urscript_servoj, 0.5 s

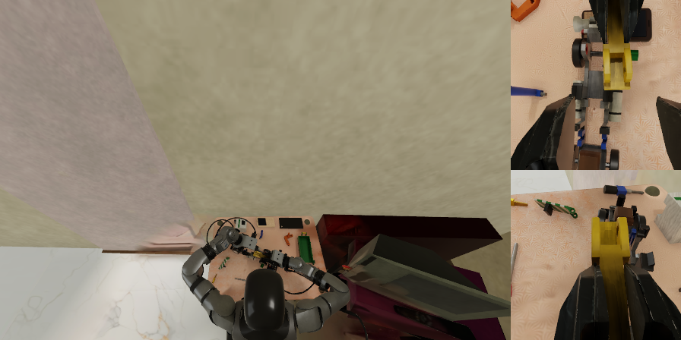R joints -41 -59 63 -12 44 -6 17, 253 -10 112, 29 88 -36, 96 -27 11, 14. L joints -79 66 -64 -7 -32 22 -66, 272 56 165, -8 -58 -81, -95 30 -12, 50. Camera -55 50 1145, 64 0 -77, 2 -100 2
servoj([-0.7092, -1.0275, 1.0971, -0.2142, 0.7655, -0.1002, 0.2957]) # right
rq_move(210) # right
servoj([-1.3813, 1.1530, -1.1104, -0.1304, -0.5596, 0.3766, -1.1556]) # left
rq_move(97) # left

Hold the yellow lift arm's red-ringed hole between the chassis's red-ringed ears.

servoj([-0.7058, -1.0076, 1.0837, -0.2072, 0.7742, -0.1070, 0.2667]) # right
rq_move(255) # right
